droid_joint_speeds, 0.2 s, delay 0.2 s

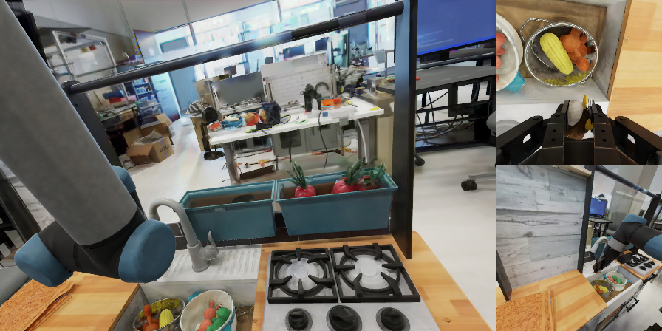R joints -190 14 67 -180 -76 165, 629 84 214, 18 22 -96, -12 97 20, 22. Camera 246 -323 625, 90 23 -38, 17 -96 -21

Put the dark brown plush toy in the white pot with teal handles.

[-0.13, 0.12, -0.19, 0.23, -0.28, 0.13, 1.00]
